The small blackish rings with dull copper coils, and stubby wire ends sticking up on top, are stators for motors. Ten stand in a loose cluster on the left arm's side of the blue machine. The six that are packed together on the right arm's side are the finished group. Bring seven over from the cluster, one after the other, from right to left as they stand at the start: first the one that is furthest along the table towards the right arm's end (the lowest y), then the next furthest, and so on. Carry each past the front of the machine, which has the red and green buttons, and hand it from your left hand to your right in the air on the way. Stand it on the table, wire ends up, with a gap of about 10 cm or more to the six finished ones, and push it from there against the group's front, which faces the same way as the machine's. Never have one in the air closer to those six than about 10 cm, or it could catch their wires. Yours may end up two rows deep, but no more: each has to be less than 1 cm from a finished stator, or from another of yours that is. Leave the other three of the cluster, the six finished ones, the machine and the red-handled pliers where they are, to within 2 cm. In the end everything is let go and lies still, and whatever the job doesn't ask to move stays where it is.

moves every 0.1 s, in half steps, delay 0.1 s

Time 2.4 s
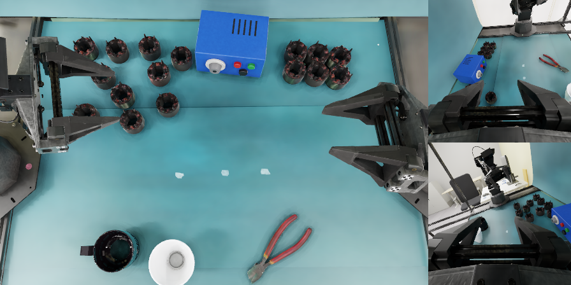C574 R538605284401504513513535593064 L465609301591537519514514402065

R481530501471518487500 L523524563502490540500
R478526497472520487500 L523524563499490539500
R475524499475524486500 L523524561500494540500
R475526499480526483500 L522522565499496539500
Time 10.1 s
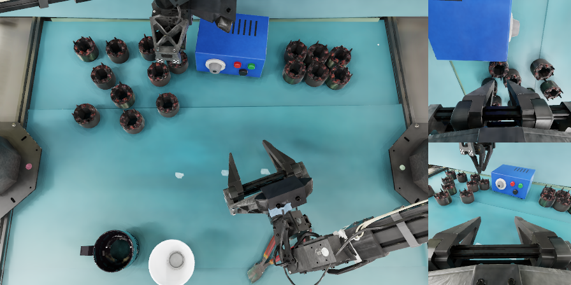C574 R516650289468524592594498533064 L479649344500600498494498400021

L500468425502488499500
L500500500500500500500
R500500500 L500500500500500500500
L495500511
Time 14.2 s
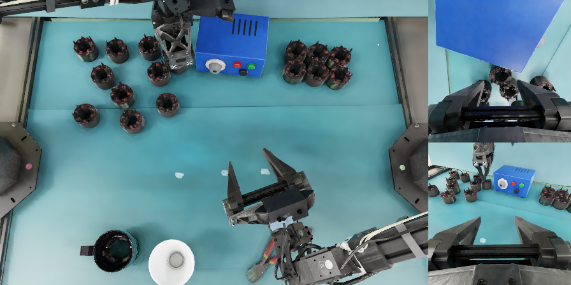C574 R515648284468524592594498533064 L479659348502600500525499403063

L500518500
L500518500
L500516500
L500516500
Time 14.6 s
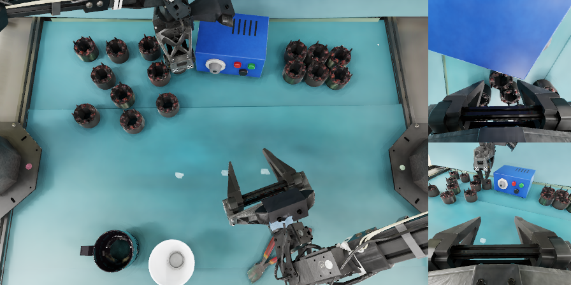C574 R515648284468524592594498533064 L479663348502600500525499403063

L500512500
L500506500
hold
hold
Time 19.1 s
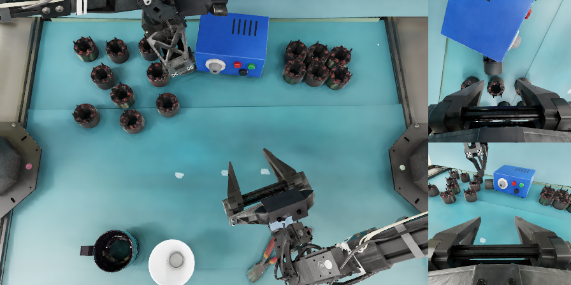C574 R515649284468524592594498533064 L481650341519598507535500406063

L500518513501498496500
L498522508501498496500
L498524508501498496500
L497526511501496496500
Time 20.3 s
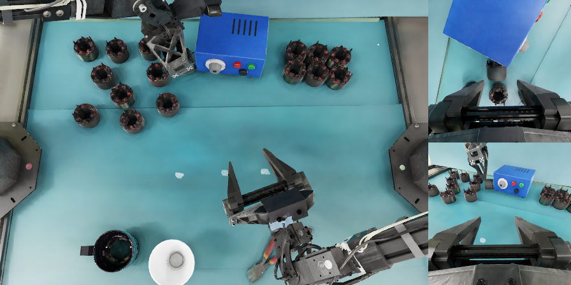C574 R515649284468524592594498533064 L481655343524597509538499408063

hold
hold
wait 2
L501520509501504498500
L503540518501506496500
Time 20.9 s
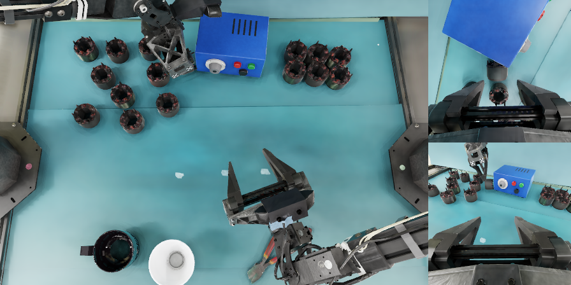C574 R515649284468524592594498533064 L481656344524597509538499407063

L505552518
L503554509
L506540502
L504530499
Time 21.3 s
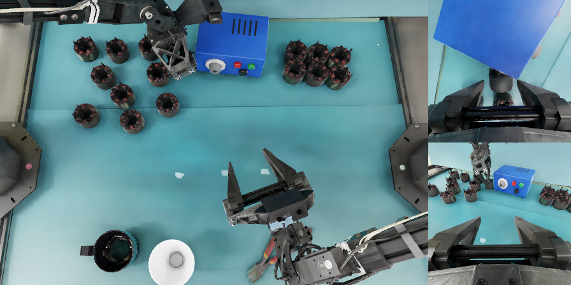C574 R515649284468524592594498533064 L483664346526596509536499407063

L504526499
L502516499
L501506498
hold
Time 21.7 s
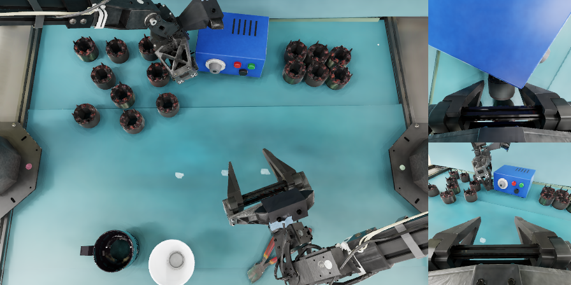C574 R515649284468524592594498533064 L483668347526596509536499407063

hold
L502500494
L502500494
L501500498500500500460
L501500498500500500460
L501502498499500502471
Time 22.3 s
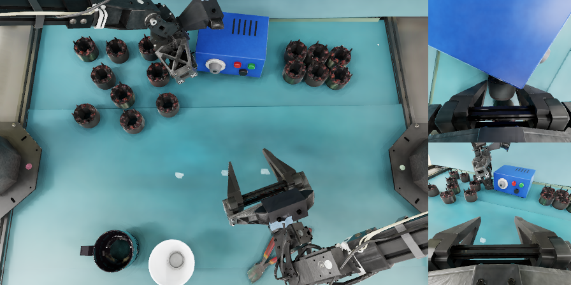C574 R515649284468524592594498533064 L483668347526596509536499407043

L501500496499500502478
L499502498499500502478
L500500500500500500478
L498492499
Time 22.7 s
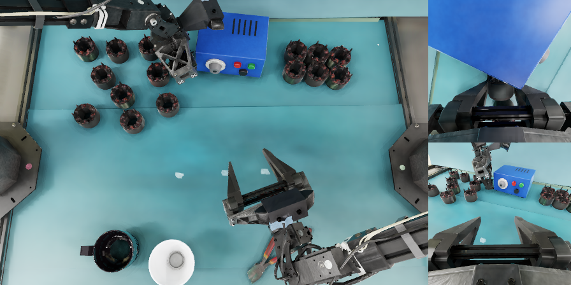C574 R515649284468524592594498533064 L483668347526596509536499407043

L497484497
L495474496
L493462496
L498464499
L501470502
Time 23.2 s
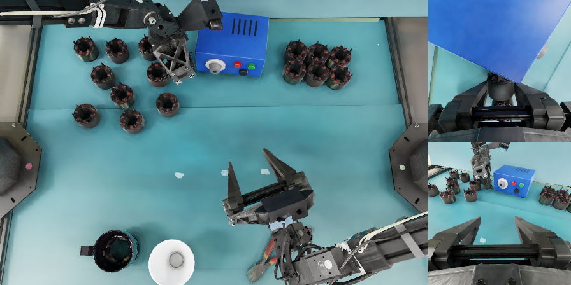C574 R515649284468524592594498533064 L482667346523597507535499406043

L501478502
L503480505
L503478505
L503478505
L503484503
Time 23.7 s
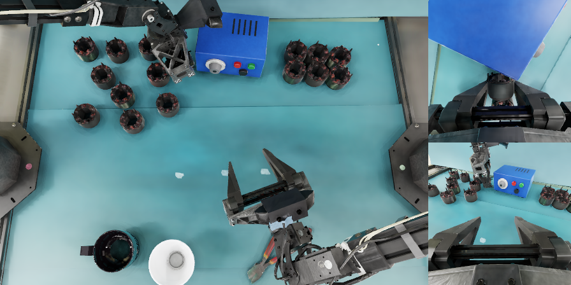C574 R515649284468524592594498533064 L482665346524597508535499406043

L501492502
L501496502
hold
hold
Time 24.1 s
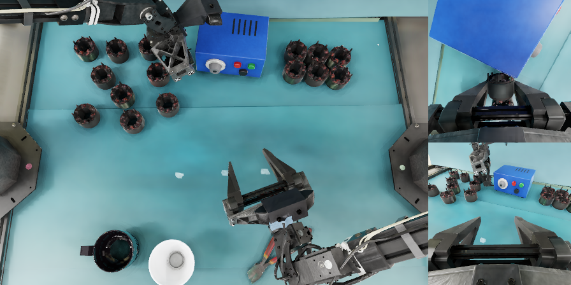C574 R515649284468524592594498533064 L482663346525596509536499407043

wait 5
L500478500
L500460500
L503432490
L505414483
L511434455
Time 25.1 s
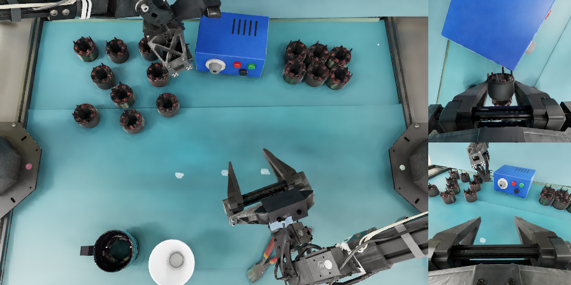C574 R515649284468524592594498533064 L481656345525597508537499407043

L517464430
L517488430
L513502424
L511504424
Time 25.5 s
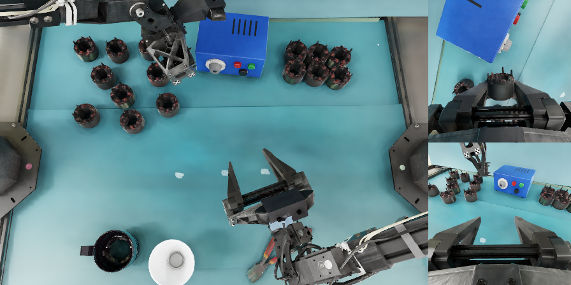C574 R515649284468524592594498533064 L484649335526596509537499407043

L510506434
L510506440506508487490
L509506450512510474490
L510504453514512467490
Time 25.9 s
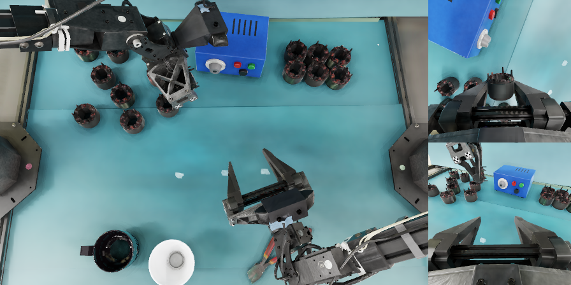C574 R515649284468524592594498533064 L486649324531595510535499406043

L511504451513514464490
L510506447514514462490
L510508447514514462490
L511508443511516464490
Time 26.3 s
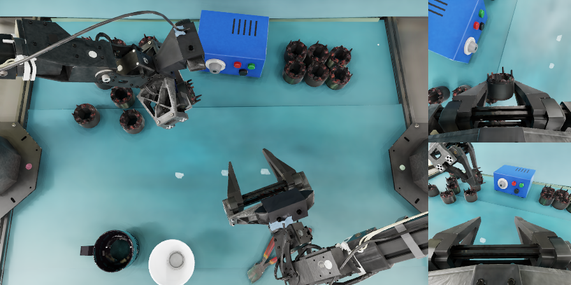C574 R515649284468524592594498533064 L487647316553583515528499404043

L511510443511516464490
L514506446509516463490
L515506444509516463490
L514508441507516462490
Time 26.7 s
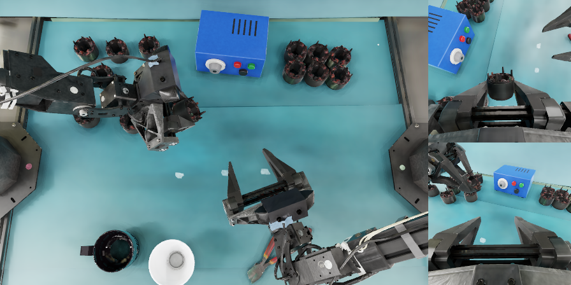C574 R515649284468524592594498533064 L490647307573567515520500402043

L510510438507518462490
L507516435507518464490
L504528432504520466490
L502540432504520468490
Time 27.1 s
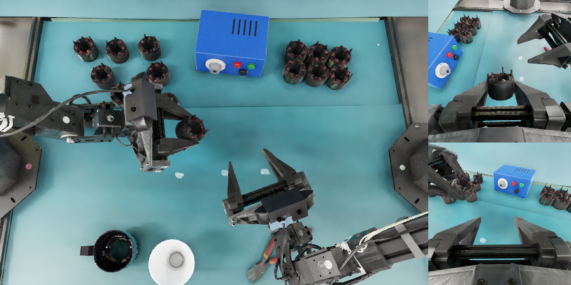C574 R515649284468524592594498533064 L492644297589545509510500401043

L499550433504518468490
L495564448501514475490
L494568465501510482490
L493560483500506492490
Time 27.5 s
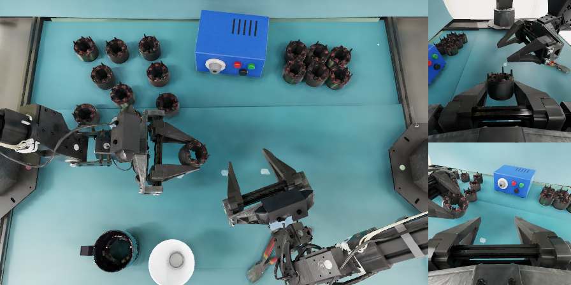C574 R515649284468524592594498533064 L494650287597523500501499400043

L491554489
L490554493
L492546493
L494542494
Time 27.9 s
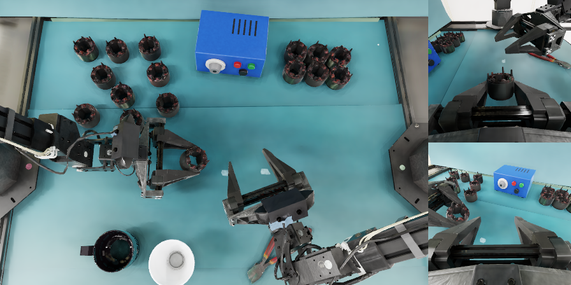C574 R515649284468524592594498533064 L493656286598521500500499400043

L496536493
L495538494
L496536493
L495538494
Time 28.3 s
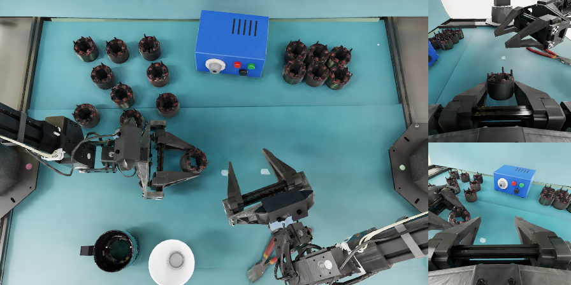C574 R515649284468524592594498533064 L493659286598521500500499400043

L496538493
L495532494
L494526494
L494520492
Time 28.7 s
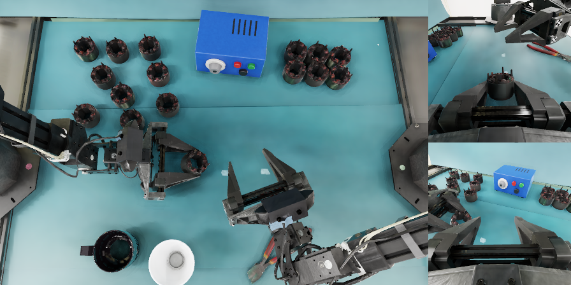C574 R515649284468524592594498533064 L493661286598521500500499400043

L494522494
L494520494
L494520494501500504514
L494516494
L497510497
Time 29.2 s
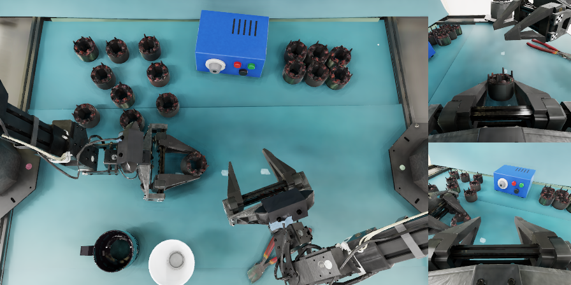C574 R515649284468524592594498533064 L493662285598522499499499400050

L496510499501500502491
L498506501501500502490
L498504499501500502494
hold
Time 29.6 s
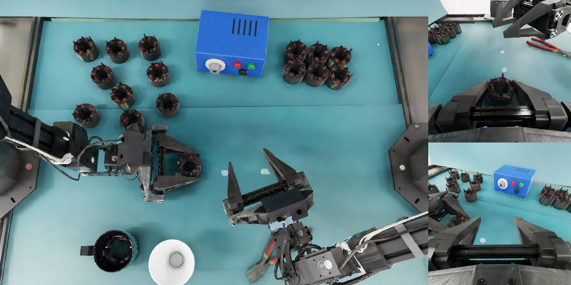C574 R515649284468524592594498533064 L493663285597523499499500400047

hold
hold
L500498500500500500518
L498500501500500500518
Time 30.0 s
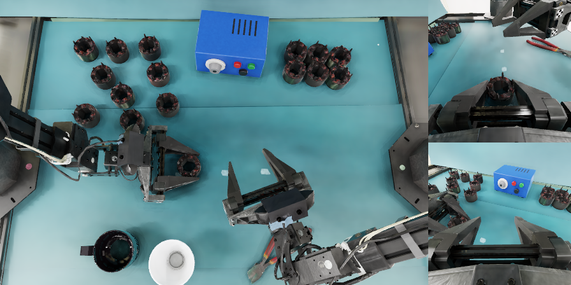C574 R515649284468524592594498533064 L493664285597523499499500400050

L499498502500500500510
hold
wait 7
L500478500
L498460499
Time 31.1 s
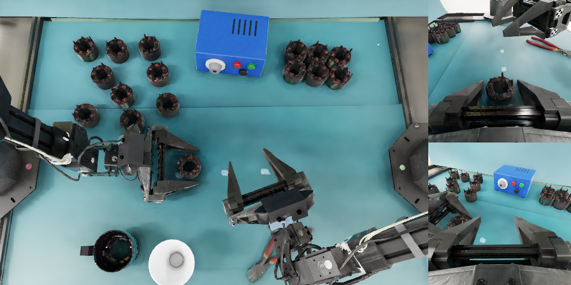C574 R515649284468524592594498533064 L493663285597524499499500400063

L498446499
L498446499
L496466499497500516500
L494484500495498530500
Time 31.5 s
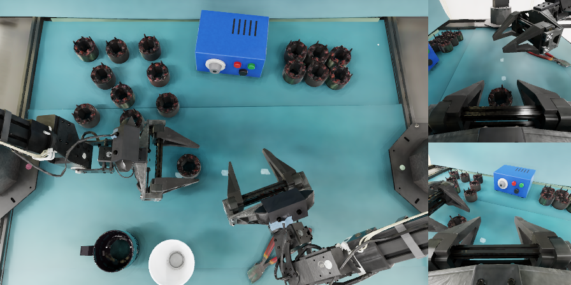C574 R515649284468524592594498533064 L493654285597524499499500400063

L494494500495498538500
L496496501494496542500
L500492500492496541500
L500492500492496541500
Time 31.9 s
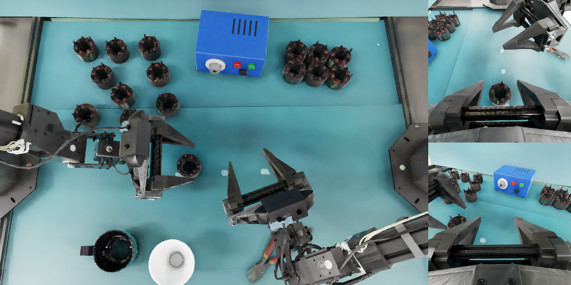C574 R515649284468524592594498533064 L491653285589546499500498400063

L502490499494496540500
L502490501496496541500
L504488499494494540500
L508486500496494541500
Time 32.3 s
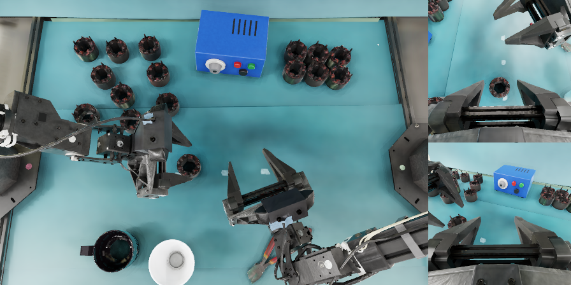C574 R515649284468524592594498533064 L489653285571570500505495400063

L509484499494494540500
L505486497494496540500
L505490497496496541500
L503496497495496543500
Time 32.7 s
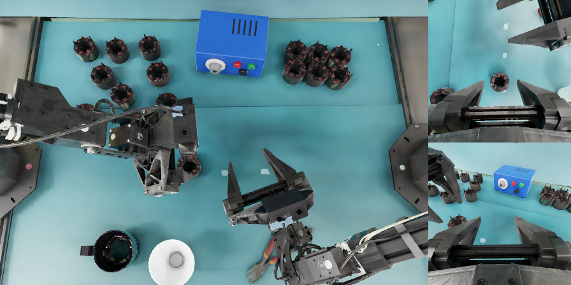C574 R515649284468524592594498533064 L489651285552586500509495401063

L505494497498496541500
L503496497498494541500
L501500496497494543500
L501500498497496543500
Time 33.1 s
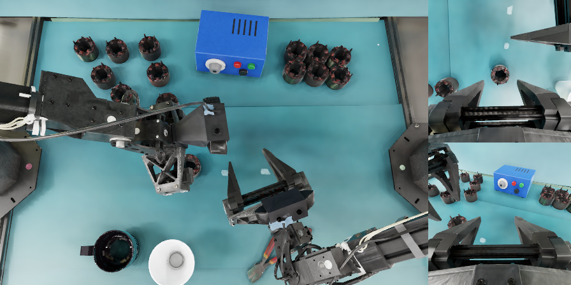C574 R515649284468524592594498533064 L488650286531595500512496401063

L504502495497496543500
L504504495498496541500
L506510495498496527500
L507512498499496510500
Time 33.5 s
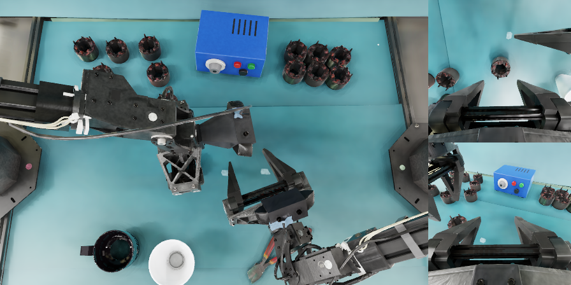C574 R515649284468524592594498533064 L487651286506600500515499401063

L509516499
L509516497
L507518498
L504516499
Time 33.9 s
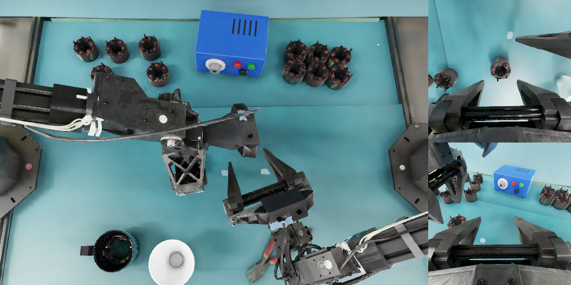C574 R515649284468524592594498533064 L487653286504600500515499401063

L502512499
L501510496
L501508496
L501506498
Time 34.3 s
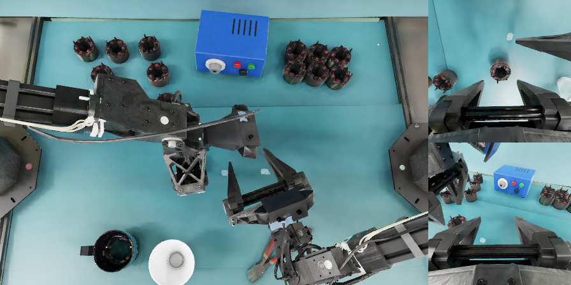C574 R515649284468524592594498533064 L488654286504600500516499401063

L501504496
L503502497
hold
L503498497
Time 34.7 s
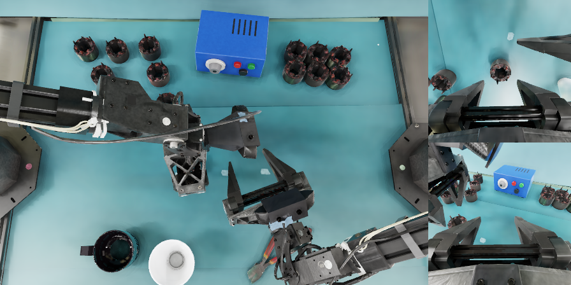C574 R515649284468524592594498533064 L487655286503600499516499401063

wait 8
L498518501
L497534503
L493550502
L491554501
